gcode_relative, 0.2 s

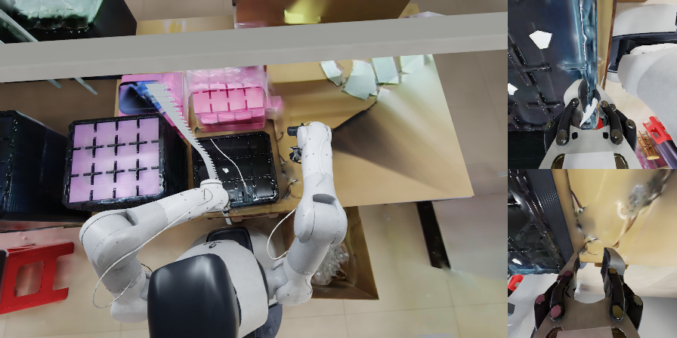R 449 -349 157, -3 4 -100, 5 -100 -4, 38. L 286 -35 119, -3 -15 -99, -100 -5 3, 14. Camera 180 -138 1145, 24 -1 -97, -7 -100 0

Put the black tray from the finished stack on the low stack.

T1 G91 G1 X0.0 Y0.0 Z0.0 A0.0 B0.0 C0.0 S39.1
T2 G91 G1 X-0.1 Y0.6 Z-2.9 A0.0 B0.0 C0.0 S0.0
